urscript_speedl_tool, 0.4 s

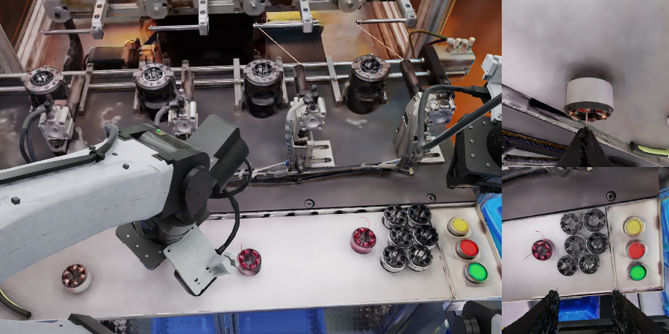R 256 441 308, -8 97 24, 99 11 -11, 37. L -134 569 304, -32 91 27, -65 -1 -76, 2. Camera 622, 0 80 60, 100 0 0

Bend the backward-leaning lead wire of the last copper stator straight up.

speedl(in_tool([0.000, 0.000, 0.000, 0.00, 0.00, 0.00]), a=5) # right
rq_move(154) # right
speedl(in_tool([0.026, -0.001, -0.008, 0.05, -0.19, 0.13]), a=5) # left
rq_move(255) # left
